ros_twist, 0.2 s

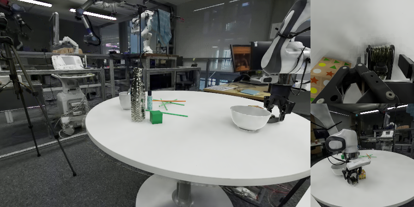R 378 -247 22, 0 0 -100, -93 36 0, 59. Camera 106 644 285, 80 -54 -27, -55 -83 1

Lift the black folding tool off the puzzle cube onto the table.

twist: {linear: {x: 0.000, y: 0.000, z: 0.000}, angular: {x: 0.00, y: 0.00, z: 0.00}}
gripper: {position: 0.058}
